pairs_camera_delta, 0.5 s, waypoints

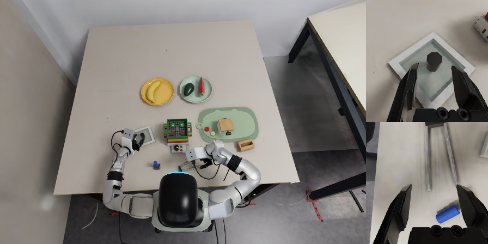R 79 194 1064, -37 52 77, -25 -85 46, 57. L -226 80 1147, 36 -46 81, 91 36 -20, 41. Camera 1095, -1 -47 -88

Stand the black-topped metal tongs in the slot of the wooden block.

R: position x=-64 y=+10 z=+5 rotation rx=+8.2 ry=+16.6 rz=-19.3 grip=-1 | L: position x=+0 y=+0 z=-1 rotation rx=+0.1 ry=-0.1 rz=-0.4 grip=+1
